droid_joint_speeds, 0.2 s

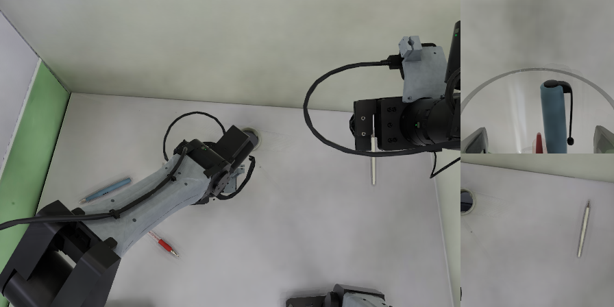R joints -12 78 99 -84 -6 -11, 279 -270 311, 47 0 -88, 2 -100 1, 98. L joints -43 106 69 -52 -30 49, 297 70 57, 35 35 -87, -94 8 -34, 66. Camera 63 -19 765, 37 -2 -93, -7 -100 0

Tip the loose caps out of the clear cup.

[0.00, 0.00, 0.00, 0.00, 0.00, 0.00, 0.00, -0.10, 0.43, 0.25, -0.47, -0.45, -0.26, 0.44]
